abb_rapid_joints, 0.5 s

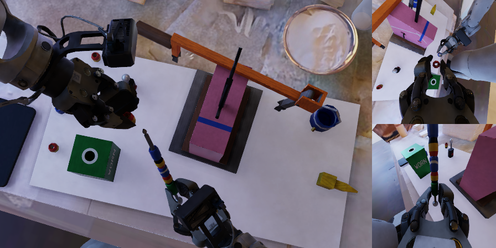R joints -19 -50 -38 -116 -20 25 -24, 249 61 73, 38 87 -31, 87 -45 -19, 17. L joints 10 -13 -6 -115 -15 -33 -48, 319 159 224, -3 -76 -65, -83 -34 44, 17. Camera 222 25 864, 18 7 -98, 36 -93 0
T_ROB_R: MoveAbsJ [-19.1,-50.4,-38.2,-116.1,-20.1,24.7,-24.2], vmax, fine, tool0;
T_ROB_R: g_MoveTo 16.8;
T_ROB_L: MoveAbsJ [10.3,-12.7,-5.8,-114.7,-14.8,-32.6,-48.2], vmax, fine, tool0;
T_ROB_L: g_MoveTo 17.1;

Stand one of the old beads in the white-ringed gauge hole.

T_ROB_R: g_MoveTo 0.0;
T_ROB_L: MoveAbsJ [17.2,0.2,-1.6,-129.9,25.9,-34.4,-32.0], vmax, fine, tool0;
T_ROB_L: g_MoveTo 0.0;
